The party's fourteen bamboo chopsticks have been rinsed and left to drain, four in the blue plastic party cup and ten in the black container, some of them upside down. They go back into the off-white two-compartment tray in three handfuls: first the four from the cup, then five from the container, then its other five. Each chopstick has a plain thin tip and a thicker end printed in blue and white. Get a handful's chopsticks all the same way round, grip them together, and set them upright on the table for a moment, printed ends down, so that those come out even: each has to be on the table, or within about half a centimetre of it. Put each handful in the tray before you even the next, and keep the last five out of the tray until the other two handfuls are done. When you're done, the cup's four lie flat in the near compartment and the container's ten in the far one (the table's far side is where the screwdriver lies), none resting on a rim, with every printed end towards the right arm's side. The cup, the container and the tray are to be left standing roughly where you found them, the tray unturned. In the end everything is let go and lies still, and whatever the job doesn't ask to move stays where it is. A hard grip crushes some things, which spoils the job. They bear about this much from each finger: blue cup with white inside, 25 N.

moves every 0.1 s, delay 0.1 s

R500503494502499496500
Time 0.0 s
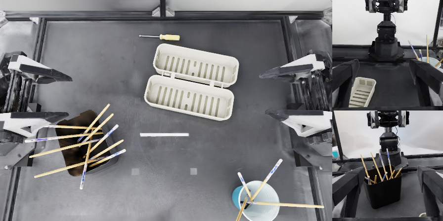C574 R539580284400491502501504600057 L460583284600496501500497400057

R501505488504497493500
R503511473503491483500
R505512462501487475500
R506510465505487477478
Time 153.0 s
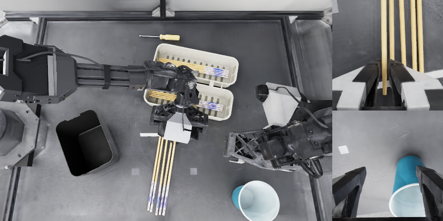C574 R548630264499600500598501482056 L506664276491585449402500517011

L498506500
L499495500501500500500
L499484501501500499500
L491467497504503498500
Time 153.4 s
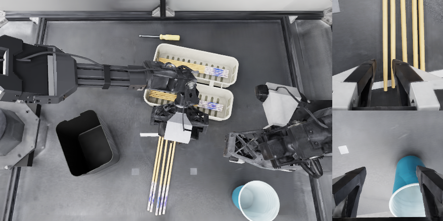C574 R548630264499600500598501482056 L506663276491586449401500517017

L484453494506505497500
L472442492510509494500
L463438488514512492500
R490502497 L454437488516513490500
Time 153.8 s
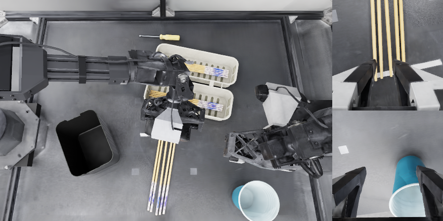C574 R548630264499600500598501482056 L498644276494591459403504524017

R479504494500499499500 L449441489517514489500
R458506488 L445445489516514488500
R443508484 L443448490516514488500
R431510480499499503500 L443451491516514487500
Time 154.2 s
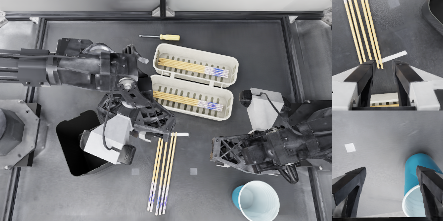C574 R539633262502600501598498482056 L482624273502597475408511538017

R425511477499498504500 L442454492515514487500
R424515477499498504500 L447459494514512486500
R425517477499498504500 L451463496513511486500
R433524479499498503500 L464474496510509490500
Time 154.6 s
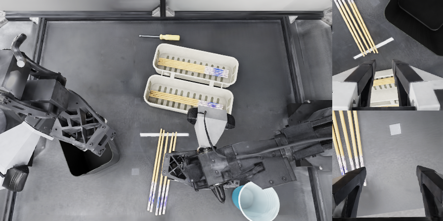C574 R514639255500600500599500483056 L463605271519598490418521554017

R441529481 L475484497507506493500
R462531488500499500500 L488497498504503498500
R479528492 L497505499502502501500
R491518495 L501509499502501503500
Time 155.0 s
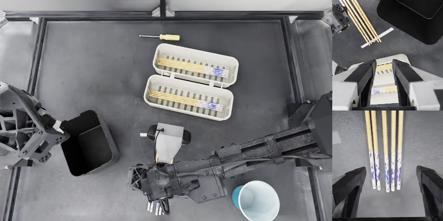C574 R498652250501600500599499484056 L454597270529596495425526560017

R495510497 L503509499502501503500
R497501497 L503509499502501503500
R499498498 L503508498501501503500
R499495499 L503508499501500503500
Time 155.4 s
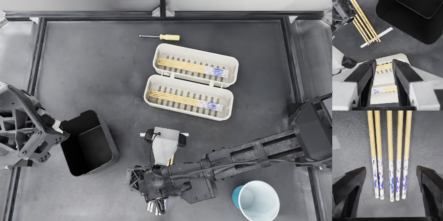C574 R496658250500600500599500484056 L454597271529596496425525561017

R499495499 L502506499
R499495499 L501503499
R499494499
R499494499
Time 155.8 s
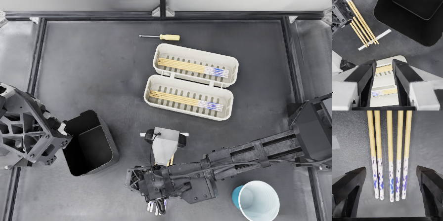C574 R496658250500600500599500485056 L454599270527596496424523561017

R499495499
R499495500
R500496499
R500497500
hold
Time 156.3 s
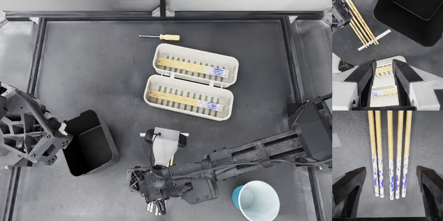C574 R496657249500600500599500485056 L454599270526596496424523561017

hold
hold
R499505500
R499511500
R499522500
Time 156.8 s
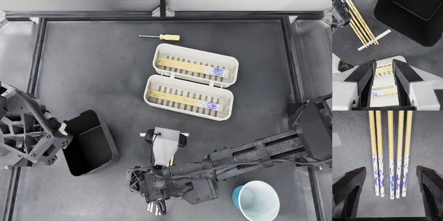C574 R496657249499600500599501485056 L454599270526596496424523561017

R500531501500501499500
R502534502
R504532502501501497500
R504524503501501497500
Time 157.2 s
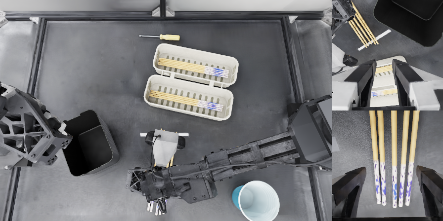C574 R495663249497600499599502485056 L454599270526596496424523561017

R503520503
R502515502
R503512502
R503511502
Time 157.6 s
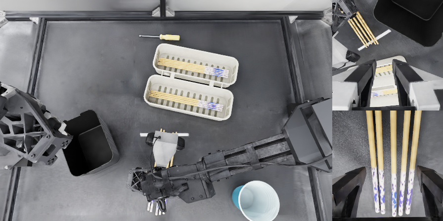C574 R495666249498600499599502485056 L454599270526596496424523561017

R503511502
R503511502
R503510502
R503508502
R501505502
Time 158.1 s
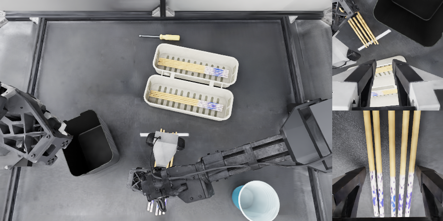C574 R496667249499600500599501485056 L454599270526596496424523561017

R501505502
R501505501500501499491
R502505502500501499491
R501505501500500499485
R500505501500500499489
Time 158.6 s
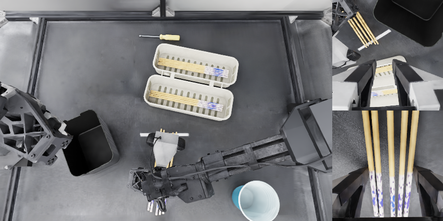C574 R496667249499600500599501484047 L454599270526596496424523561017

R500505502500501499485
R499504502500500500489
R499504503500500500484
R499505502500500500489
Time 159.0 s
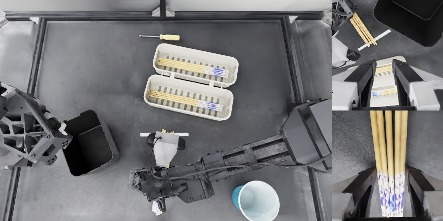C574 R496667249500600499599500484029 L454599270526596496424523561017

R499504502500500500493
R500504502500500500494
R500504502500500500494
R500505502500500500504
R496493501500500502500
R494483501500500503500
R494471501507497504500
R495460502514493505500
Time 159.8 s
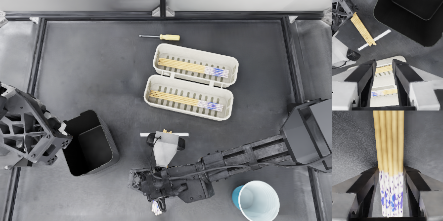C574 R496667250499600501599501485026 L454599270526596496424523561017

R496450498527487508500
R497446497537483510500
R500452498546480510500
R502458501550480510500
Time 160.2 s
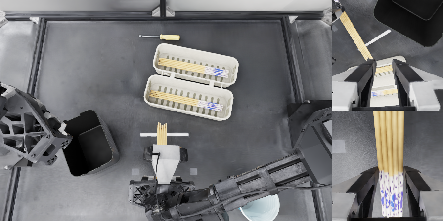C574 R497656251492593535600508502026 L454599270526596496424523561017

R500462504551482512500
R500467505552483512500
R500472506552484512500
R500476504552485513500
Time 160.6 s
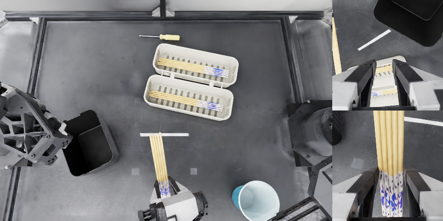C574 R498644252469555577595511531026 L454599270526596496424523561017

R499486503544487512508
R499494501536489510500
R498503499522493507500
R497508498512496505500
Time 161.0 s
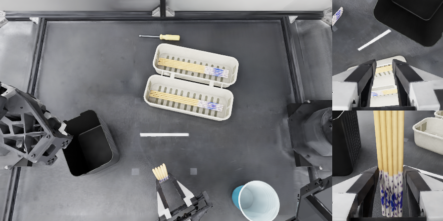C574 R497642253452509587588502548026 L454599270526596496424523561017

R499511497505498503500
R500511498502499502500
R501510498
R501512499501500500500
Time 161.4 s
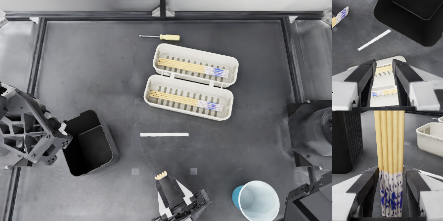C574 R497647253450501587587501550026 L454599270526596496424523561017

R501510499
R501510499
R501509499
R502508499
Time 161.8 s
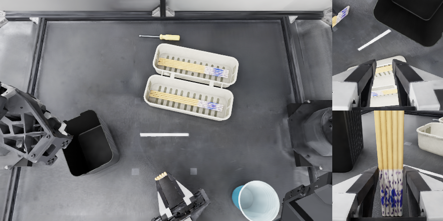C574 R497648253450499586586501550026 L454599270526596496424523561017

R501507499
R501507499
R501506499
R501506499
R501506499
R501505499
R501505499499500500504
R501505499
R502497500
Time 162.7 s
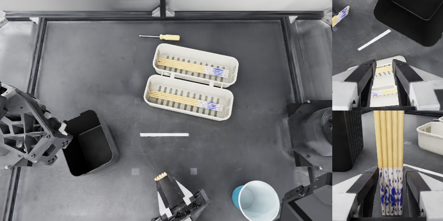C574 R497648253450499586586501550026 L454599270526596496424523561017

R503488501
R505476512495503491500
R507464523491506483500
R511459539483507472500
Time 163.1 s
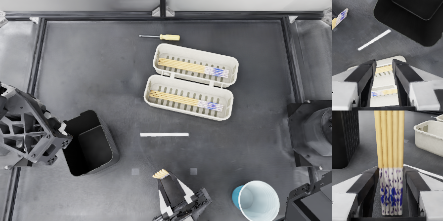C574 R498646254451506587587494550026 L454599270526596496424523561017

R515463555478508464500
R520472567473505460500
R524479573470503460500
R529487575468499463500
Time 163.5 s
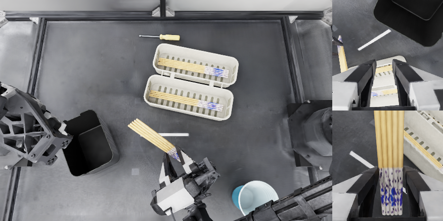C574 R503637272469548582579465551026 L454599270526596496424523561017

R531492576467497467500
R532497576467494473500
R532501574467492478500
R532508572468489485500
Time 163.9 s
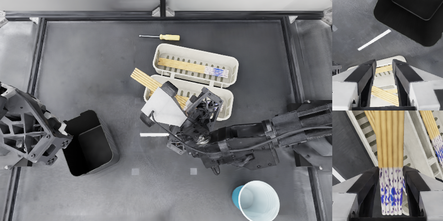C574 R514636299494584554555458572026 L454599270526596496424523561017

R532512570468488489500
R528519564470487494500
R524525559470486498500
R516523543477489501500
